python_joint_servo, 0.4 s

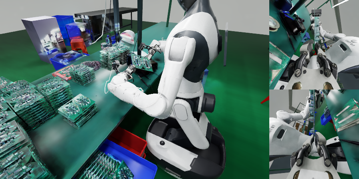R joints -59 -39 53 -102 36 -24 71, 298 -64 240, -23 97 -11, 49 2 -87, 4. L joints 87 -44 -80 -103 -35 -33 -65, 323 138 256, 10 -99 4, -49 -2 87, 4. Camera -118 861 703, 40 -67 -62, -86 -51 0
right.servo_j([-1.037, -0.685, 0.933, -1.772, 0.635, -0.418, 1.236])
right.gripper.move(0.004)
left.servo_j([1.518, -0.761, -1.396, -1.802, -0.615, -0.576, -1.128])
left.gripper.move(0.004)

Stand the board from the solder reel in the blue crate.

right.servo_j([-1.037, -0.685, 0.933, -1.772, 0.635, -0.421, 1.235])
right.gripper.move(0.022)
left.servo_j([1.514, -0.762, -1.394, -1.798, -0.617, -0.574, -1.130])
left.gripper.move(0.000)
